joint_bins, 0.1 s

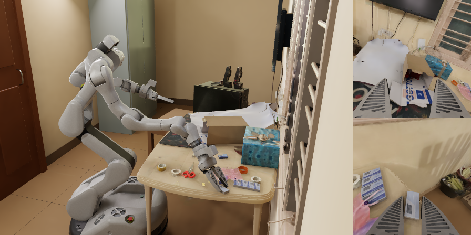R joints -28 7 17 -78 13 -44 -38, 674 -445 22, 54 -49 -68, -68 -74 0, 44. L joints 125 -15 -9 -165 -18 23 -12, 351 251 246, 95 -3 -32, 8 -95 30, 119. Camera 573 -1834 894, -9 94 -34, 100 9 0

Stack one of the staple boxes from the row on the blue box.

128 128 128 128 128 129 128 74 128 128 128 128 128 128 128 252
